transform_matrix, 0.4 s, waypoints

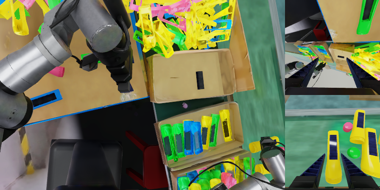R 132 -831 30, 17 -63 -76, -96 -27 1, 56. L 382 -110 197, -26 -44 -86, 96 -1 -29, 97. Camera 297 27 853, 4 -26 -96, 7 -96 27
right matrix: 0.208 -0.963 0.171 0.132 -0.730 -0.269 -0.628 -0.831 0.651 0.006 -0.759 0.030; gripper: 0.056
left matrix: -0.114 0.958 -0.264 0.382 0.898 -0.014 -0.440 -0.110 -0.425 -0.287 -0.858 0.197; gripper: 0.097

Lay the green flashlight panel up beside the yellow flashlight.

right matrix: 0.210 -0.962 0.172 0.133 -0.734 -0.272 -0.622 -0.829 0.645 0.004 -0.764 0.040; gripper: 0.057
left matrix: -0.112 0.958 -0.264 0.382 0.899 -0.015 -0.438 -0.110 -0.424 -0.287 -0.859 0.197; gripper: 0.098
